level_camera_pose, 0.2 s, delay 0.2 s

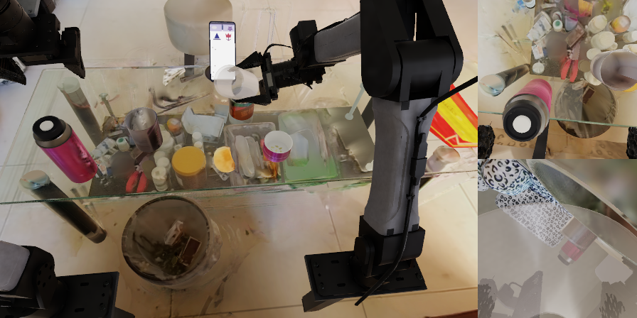R 9 460 524, -97 24 -8, 21 62 -75, 71. L -302 321 383, -5 96 26, 98 0 18, 93. Camera 572, 3 83 56, 100 -3 0
R502615381403524492521562425071 L424580346495596526598500518093

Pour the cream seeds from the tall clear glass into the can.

R503613382402518489519556419030 L424580346495596526598500518094
